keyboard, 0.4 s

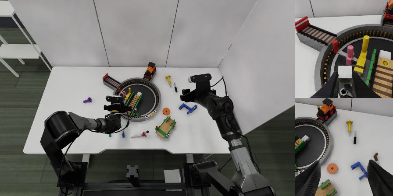R 207 621 403, -17 68 71, 98 2 22, 59. L -132 837 468, 4 49 87, 100 -1 -4, 15. Camera 939, 2 86 51, 100 -3 0

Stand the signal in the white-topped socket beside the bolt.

L> a1 r10 w1 x15
